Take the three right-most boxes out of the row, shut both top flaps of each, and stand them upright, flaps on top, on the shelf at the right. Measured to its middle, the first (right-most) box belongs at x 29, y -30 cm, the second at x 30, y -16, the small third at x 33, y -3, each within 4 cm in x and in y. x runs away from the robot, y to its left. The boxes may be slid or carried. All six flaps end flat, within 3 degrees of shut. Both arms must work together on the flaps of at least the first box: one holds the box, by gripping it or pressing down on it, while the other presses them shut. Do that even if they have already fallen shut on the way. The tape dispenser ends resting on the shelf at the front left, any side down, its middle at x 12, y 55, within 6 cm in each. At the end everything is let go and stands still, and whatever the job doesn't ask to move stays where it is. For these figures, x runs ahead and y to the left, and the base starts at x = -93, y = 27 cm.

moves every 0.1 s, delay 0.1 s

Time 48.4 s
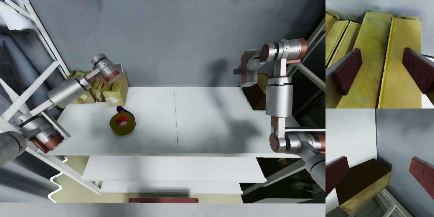C548 R604620412522575562502436577084e606620309 L423633429484574566597501523054e384603320 E500548

R432499498
R432499498e451494501
R438499498e453493499
R440499498
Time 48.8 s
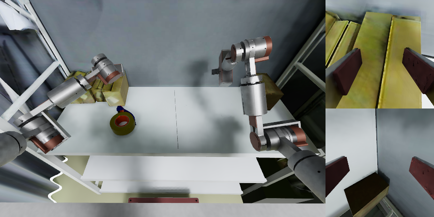C548 R576620411522575562502436577084e588618311 L423633429484574566597501523054e384603320 E500548

R453499498
R466499498
R483500499
R496499500
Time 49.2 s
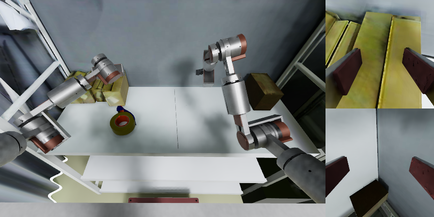C548 R558620410522575563502436577084e576615311 L423633429484574566597500523054e384603320 E500548

hold
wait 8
L506501499500500499500
L512501498
L515501498500500498500
